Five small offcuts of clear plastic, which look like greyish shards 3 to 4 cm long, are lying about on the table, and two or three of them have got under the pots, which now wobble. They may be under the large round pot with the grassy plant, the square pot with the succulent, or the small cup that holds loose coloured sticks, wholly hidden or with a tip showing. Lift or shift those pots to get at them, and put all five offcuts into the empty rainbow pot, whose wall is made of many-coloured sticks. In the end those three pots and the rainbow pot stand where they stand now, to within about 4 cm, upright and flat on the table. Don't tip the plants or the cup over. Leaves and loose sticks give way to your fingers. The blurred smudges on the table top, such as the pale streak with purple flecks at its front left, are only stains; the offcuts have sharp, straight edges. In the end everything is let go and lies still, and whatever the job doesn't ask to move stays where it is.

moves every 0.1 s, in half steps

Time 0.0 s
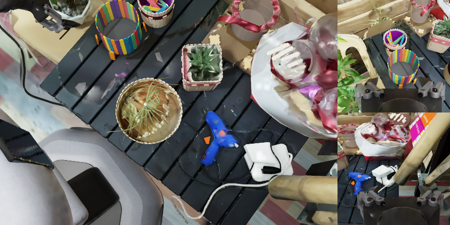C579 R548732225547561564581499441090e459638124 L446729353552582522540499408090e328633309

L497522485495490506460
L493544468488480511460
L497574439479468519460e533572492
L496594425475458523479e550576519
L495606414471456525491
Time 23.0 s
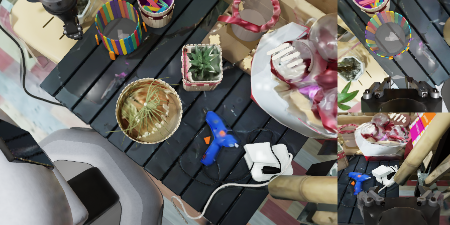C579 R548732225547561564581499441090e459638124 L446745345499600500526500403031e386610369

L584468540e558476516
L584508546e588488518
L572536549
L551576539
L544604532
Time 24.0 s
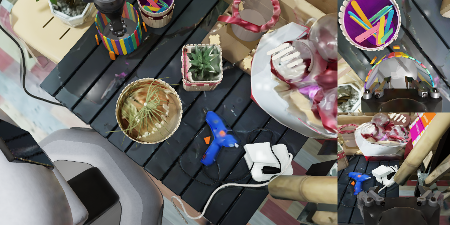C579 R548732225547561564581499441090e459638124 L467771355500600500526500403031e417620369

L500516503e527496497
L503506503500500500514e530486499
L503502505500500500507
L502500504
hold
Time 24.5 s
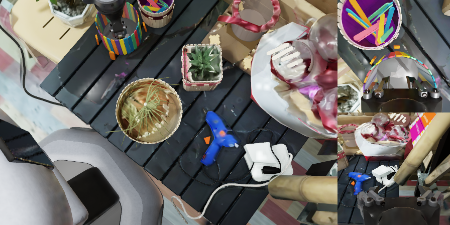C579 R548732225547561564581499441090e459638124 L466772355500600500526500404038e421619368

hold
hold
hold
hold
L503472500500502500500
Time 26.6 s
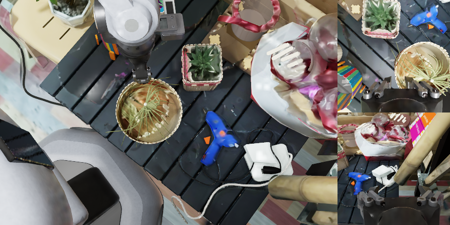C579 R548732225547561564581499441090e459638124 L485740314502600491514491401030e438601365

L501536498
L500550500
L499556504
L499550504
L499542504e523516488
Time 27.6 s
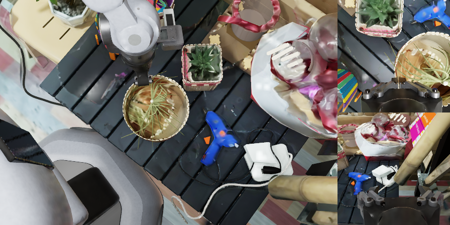C579 R548732225547561564581499441090e459638124 L485753314502600490514490401003e443608363

hold
hold
L502488501
L502478501
L501462498
L501452496
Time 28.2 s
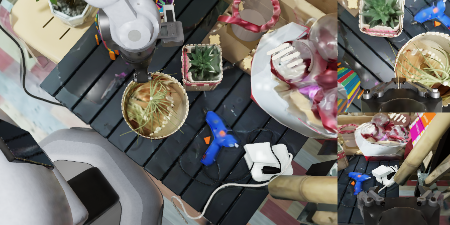C579 R548732225547561564581499441090e459638124 L485748315501600491514491401003e442606363

L505466494e499470502
L505484494e504484498
L501496496
L500498494
L502498494
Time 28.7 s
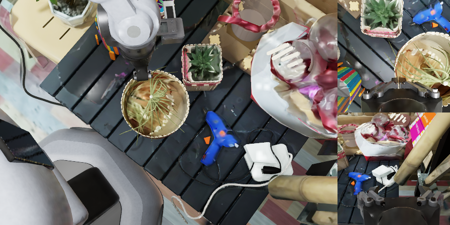C579 R548732225547561564581499441090e459638124 L485746315502600491514491401003e442602364

L502498494
L501498496
L503498497
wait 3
L477502512
L449506525
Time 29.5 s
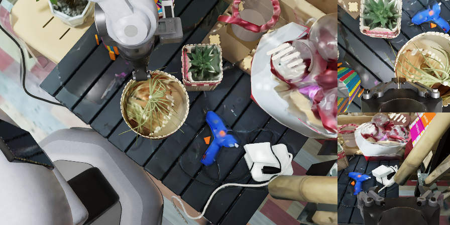C579 R548732225547561564581499441090e459638124 L484745315503599490513490401003e439602365

L408512542
L389516549
L378516553
L378514553
L379514552
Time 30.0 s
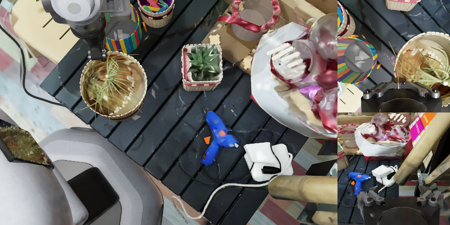C579 R548732225547561564581499441090e459638124 L458749328503600490513490401003e419599370

L382514551e389494510
L400514543e405498506
L416512533
L453518515
L478526507
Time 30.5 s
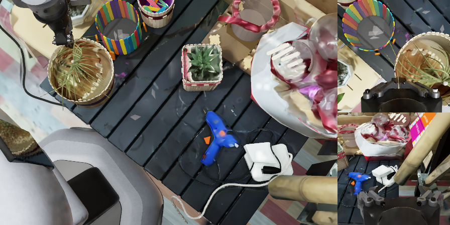C579 R548732225547561564581499441090e459638124 L440752337502599490513490401003e402598371

L492520501
L496510502
L497506503
L496506502
L495502503502500501520
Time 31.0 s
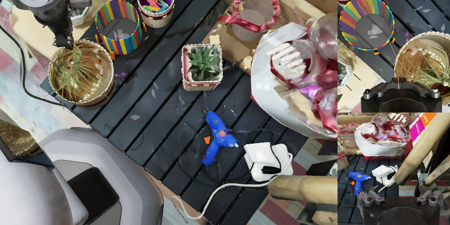C579 R548732225547561564581499441090e459638124 L440754336502599490513490401004e403600371

L495500503502500501520
L495500503502500501516
L493502502e507496501
L490502502
L490502502
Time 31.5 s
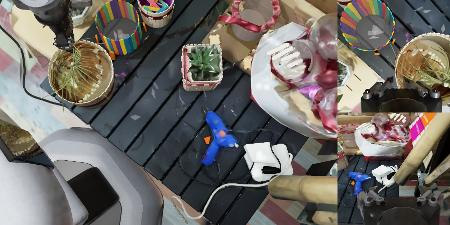C579 R548732225547561564581499441090e459638124 L440754336502600490513490401021e404599371

L493502502
L494502500
L494502500
hold
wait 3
L502474501
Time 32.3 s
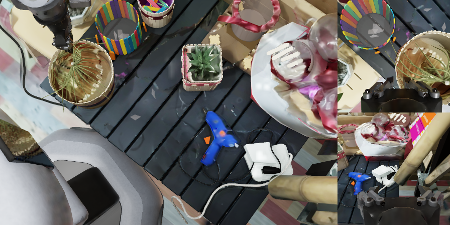C579 R548732225547561564581499441090e459638124 L439753337501600491513490401021e403598371

L502448501500498500500
L504406498501494498524
L507380495503494500524
L533390483501494498517
L555412473503496497500
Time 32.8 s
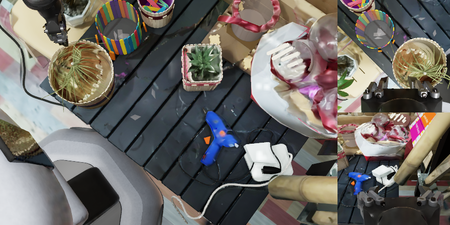C579 R548732225547561564581499441090e459638124 L441731336501600493519493402044e394587369

L586448461504496498500e592462503
L615474449504496498500e648476506
L620512450
L615538452503498500500
L595578460503494500500
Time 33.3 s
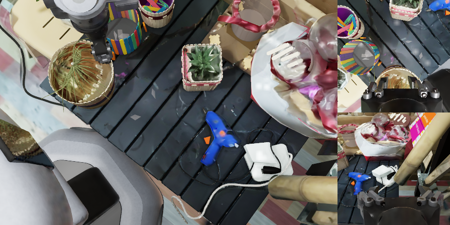C579 R548732225547561564581499441090e459638124 L467732324501600496523495403045e423588368

L581606467504494498500
L560624473503494503500
L561626476503494503500e567628471
L561628478503494500500e548632465
L558628473503492500500
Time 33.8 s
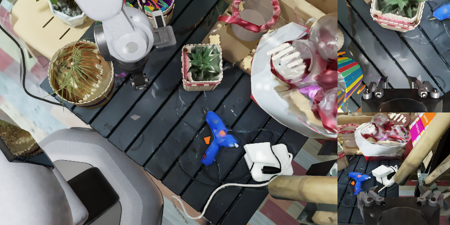C579 R548732225547561564581499441090e459638124 L482762317500600499528499404045e444615361

L552606479503494500500
L544584485
L527556497503496500500e505558475
L511536499e492544488
L504516498
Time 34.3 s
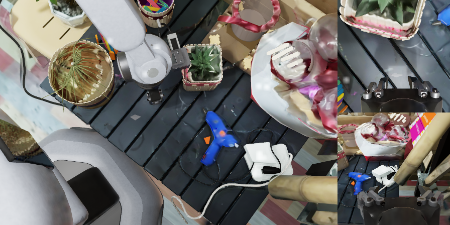C579 R548732225547561564581499441090e459638124 L489778314500600500530500405045e450631353

L503504503
L506500500
hold
hold
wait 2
L500508500
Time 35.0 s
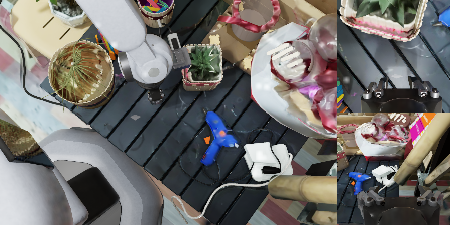C579 R548732225547561564581499441090e459638124 L490779314501600500531500405045e450632353

L499516502500504500500
L499514502500502500494
L497508503500500500494
L499502502500500500490
L497502503500500500493
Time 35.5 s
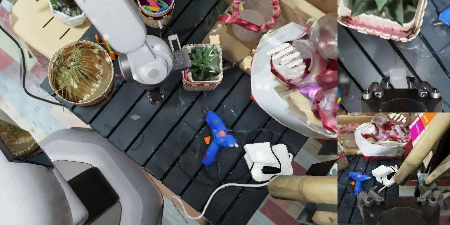C579 R548732225547561564581499441090e459638124 L490780314501600500529499404036e450633352

L497502503500500500488e489508504
L497502503502500501488e490508502
L497500500500498500488
L498500499500500500488
L498500499500500500494
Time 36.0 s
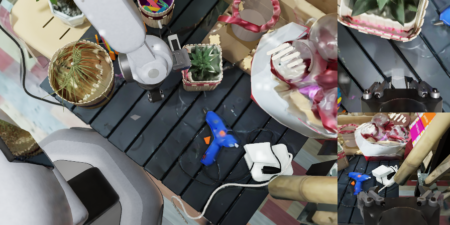C579 R548732225547561564581499441090e459638124 L490781314501600500530500405029e449633353

L499500502500500500494
L499484502500500500494
L497468500500500500504
L504454498
L505450497
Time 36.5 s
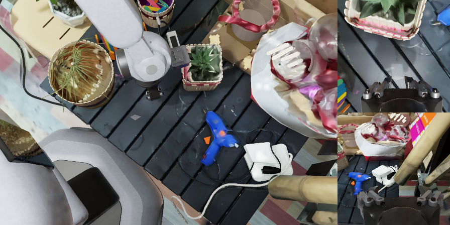C579 R548732225547561564581499441090e459638124 L489775315500600500530500405029e448630355

L507468498
L504486498
L501496498
hold
L504498501
L504498501
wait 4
L491478516500494500500
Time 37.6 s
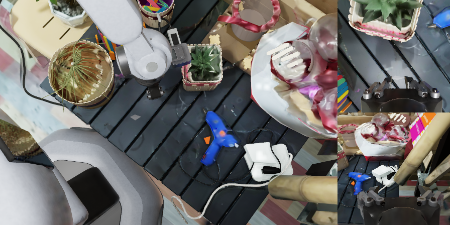C579 R548732225547561564581499441090e459638124 L489771315501600500530500405029e446627357

L484458531500488500500
L474426552500478500500
L466404558500472500500
L464398569500470497500e393440551
L464402567498472499500e384450543
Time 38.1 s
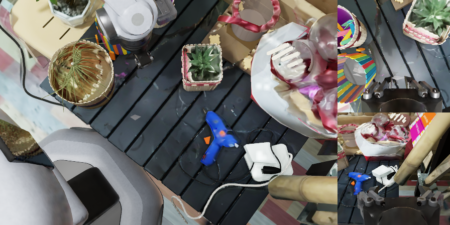C579 R548732225547561564581499441090e459638124 L481752330500600501550501414029e429614367

L453436576498470499500
L454466587500472497500
L447500589500472500500
L451516582500474500500
L462556562500474500500e464534498
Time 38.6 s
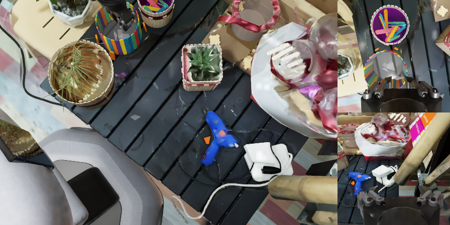C579 R548732225547561564581499441090e459638124 L471748350501600500570499428029e409610371

L469590542500472503500e491560492
L480602523499478502500
L490596515500486500500
L495576509502492501500
L496558505
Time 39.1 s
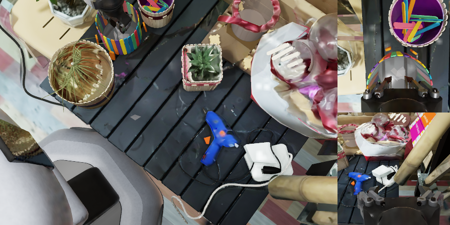C579 R548732225547561564581499441090e459638124 L467769355500600500579500439029e411622368

L502532501e504528493
L499516502e495518496
L500506497500500500514
L497504500500500500507
hold
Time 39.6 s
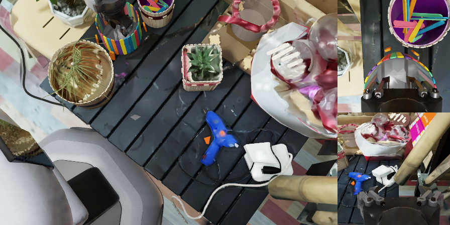C579 R548732225547561564581499441090e459638124 L467772355500600500579500439037e411625368

hold
hold
hold
L500474500500496500500
L500446500500492500500
L509402487500486497500
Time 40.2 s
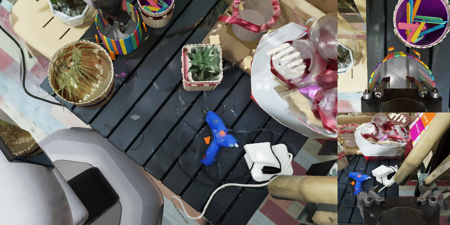C579 R548732225547561564581499441090e459638124 L466765356499600501582501443037e408622369

L512376474500480497500
L519374450500478497507e436472503
L521386436498480499507e446492498
L525426397495480496505
L529458377498478496500
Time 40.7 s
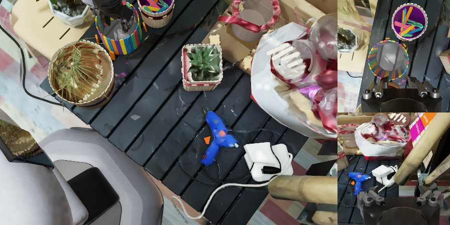C579 R548732225547561564581499441090e459638124 L470740342500600502592501462043e399618369

L524484352497480500500
L527494349497482500500e550578482
L525508355497482500500e546594471
L522520358496478499500
L519556392496478499500
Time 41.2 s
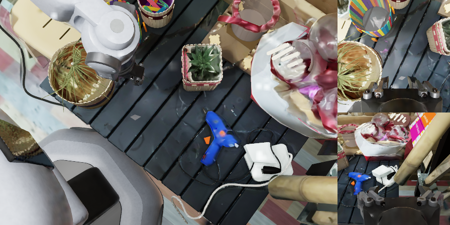C579 R548732225547561564581499441090e459638124 L476742309500600501598500481043e411636363

L510588424497480500500
L501622459500478503500e494608439
L498638469500478503500e476616427
L490628475497476503500
L496606483499480502500
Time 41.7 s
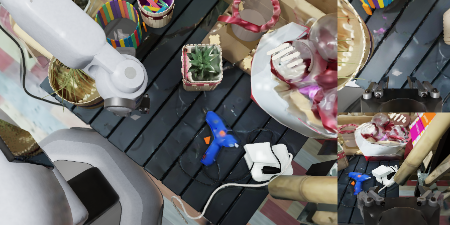C579 R548732225547561564581499441090e459638124 L478770299501600500600499499043e412657350

L498570493500488503500
L498544496e485538466
L501518498e483524477
L497506492
L501500496
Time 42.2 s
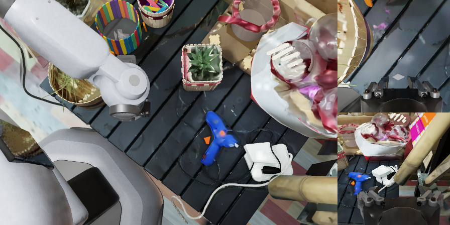C579 R548732225547561564581499441090e459638124 L478778299499600501600501503043e411664344

L501500496
L501500496
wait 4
L500508500
L502516501
L499514502500502500495
L499506502500500500495
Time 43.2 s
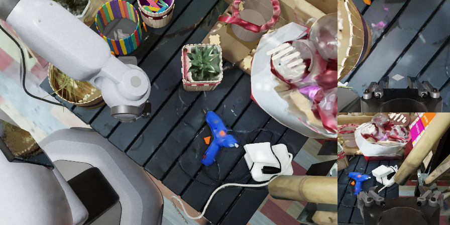C579 R548732225547561564581499441090e459638124 L478780298499600500600501503040e411664343

L500502500501500498490e488508492
L499502502501500498493e487510491
L497500497498500499488
L498500499498500499488
L499500502500500500488
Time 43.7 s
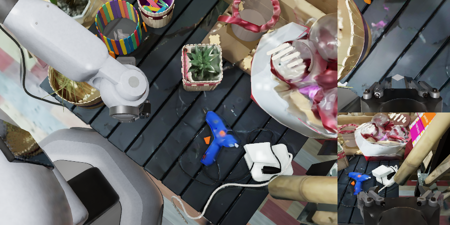C579 R548732225547561564581499441090e459638124 L478781298500600500600500503028e409665342

L499500502500502500488
L499500502500502500494
L500500500500500500494
L502484501500500500494
L502468501500500500504
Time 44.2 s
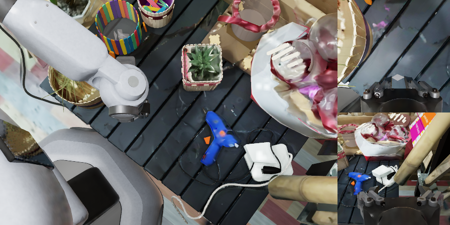C579 R548732225547561564581499441090e459638124 L477779298500600500600500502028e409665343

L504454501
L506450500
L506468500e489500501
L506488500e491506495
L498500496
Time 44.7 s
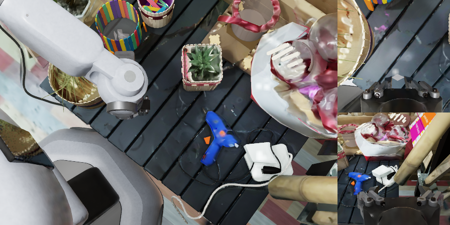C579 R548732225547561564581499441090e459638124 L478772299500600501600500502028e407663345

hold
hold
L500476503500504500500
L499452507500508500500
L503414515500516500500
L500388518500522500500
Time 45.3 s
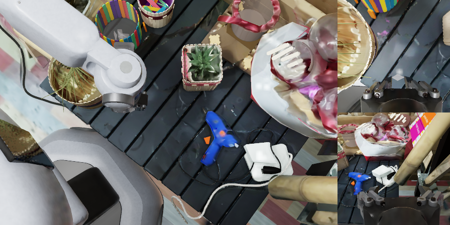C579 R548732225547561564581499441090e459638124 L476760301499600501600502495028e406658350

L504382530500526497500
L499388538500526497500
L492420570500524497500
L491448593500526497500
L482478619501524498500
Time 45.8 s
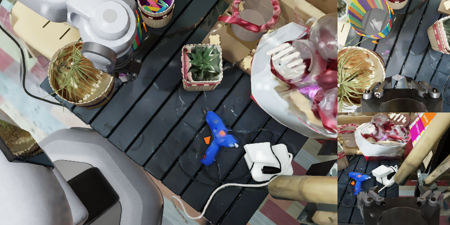C579 R548732225547561564581499441090e459638124 L474740316500600499596500471028e399643360

L483490628501522498500e447432528
L476502638503520500500e451438521
L475506637503522500500
L476532617502522501500
L482556598502522501500
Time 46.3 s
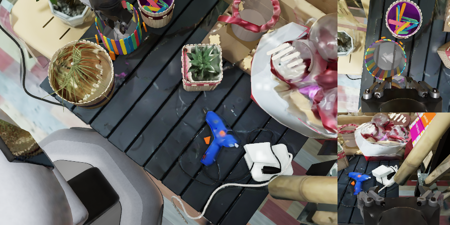C579 R548732225547561564581499441090e459638124 L470743346501600500587499450028e389632364

L483590569502522501500
L483612551503522503500
L485610521499516504500
L488594514499508504500
L492568509
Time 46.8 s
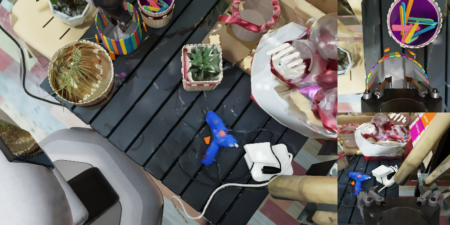C579 R548732225547561564581499441090e459638124 L468766355501600500579499438028e394638362

L493550502
L497528500
L500514500
L502506501501498498514
L500504500501500498507
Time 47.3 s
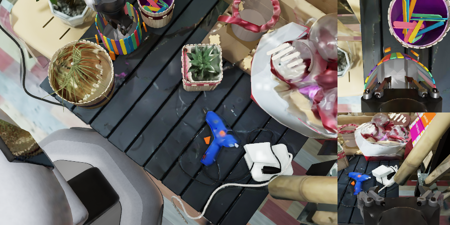C579 R548732225547561564581499441090e459638124 L467771355501600500579500439033e396641361

hold
hold
hold
hold
hold
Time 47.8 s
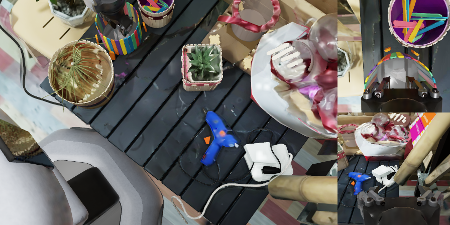C579 R548732225547561564581499441090e459638124 L467772355501600501579500439035e395640361

L500478500497510500500
L500456500497518500500
L494426495498530496500
L482412482495540496500
L468398470495546496500
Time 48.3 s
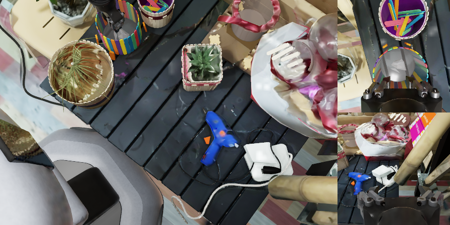C579 R548732225547561564581499441090e459638124 L463757353501600497561497421035e389630364

L466392466494550495500
L460408458494546495495e491366532
L452426467497544497495
L436460455496542499500
L428482451496540499500
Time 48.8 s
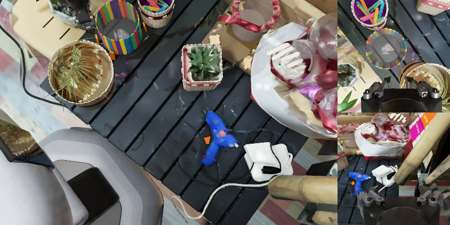C579 R548732225547561564581499441090e459638124 L451740343503600492525492404031e384606369

L438496455497528500500
L458498466497518500500
L482498482498510499500e498486499
L494498495e504488501
hold
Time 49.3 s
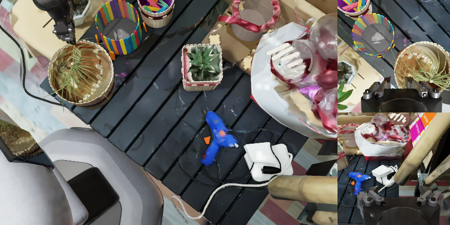C579 R548732225547561564581499441090e459638124 L444739338502600490514490401031e381602368

L504500501
hold
hold
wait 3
L502520501
L500540500
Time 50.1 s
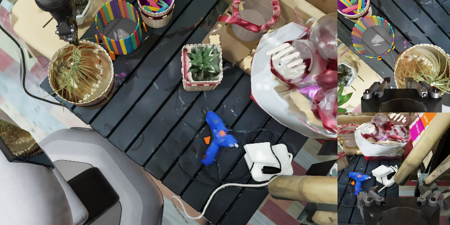C579 R548732225547561564581499441090e459638124 L445741338503600490513490401031e384602369

L493556499
L492562501e563512512
L493556502e566508512
L490548505
L493528505500500503469
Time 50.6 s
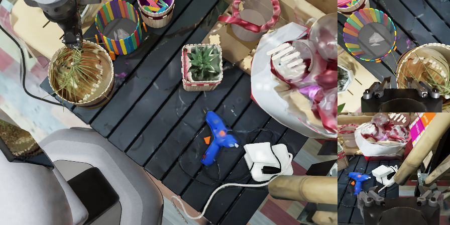C579 R548732225547561564581499441090e459638124 L445754338503600490513490401025e395606371

L492512501500500503469
L497502500500498500480
hold
hold
hold
L496490499
